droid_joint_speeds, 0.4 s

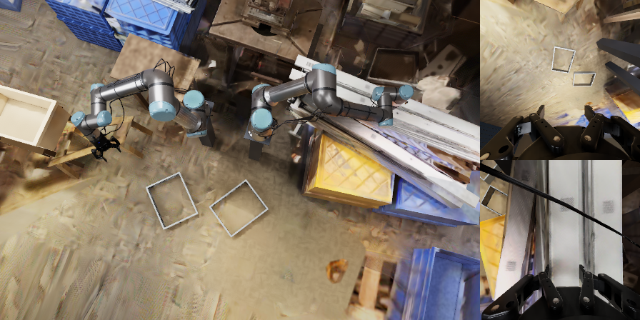R joints 15 -47 72 -115 -90 22, 323 -882 865, 0 -1 -100, 99 -12 0, 63. L joints 202 -75 101 -96 -59 -125, -431 538 967, -36 -47 -81, 79 -61 0, 88. Camera -596 -256 3012, 17 5 -98, 29 -96 0

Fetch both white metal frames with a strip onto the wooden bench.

[0.00, 0.00, 0.00, 0.00, 0.00, 0.00, 0.06, 0.00, 0.00, 0.00, 0.00, 0.00, 0.00, 0.00]
